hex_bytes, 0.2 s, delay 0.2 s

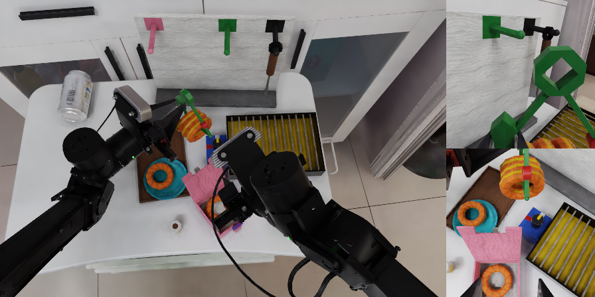R 24 555 179, -42 71 57, 80 0 60, 41. L -86 573 320, 73 -1 68, 67 -13 -73, 17. Camera 761, 0 93 38, 100 0 0

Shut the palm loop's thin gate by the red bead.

6D084E78582975E7C786580582585A8FD813825FFF
